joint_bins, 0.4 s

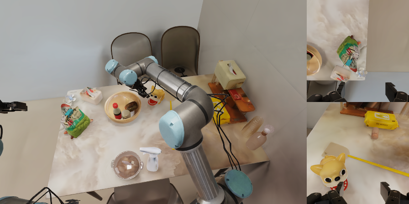R joints 118 -50 59 -81 -121 -66, 605 -97 204, 2 -58 -81, -99 -14 8, 69. L joints 71 -127 111 -104 -81 -16, 378 477 452, 52 -1 -85, 0 100 -1, 73. Camera -121 -24 1020, 62 -10 -78, -16 -99 0

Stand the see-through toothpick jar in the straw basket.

128 128 127 132 126 131 198 128 128 128 128 128 128 213
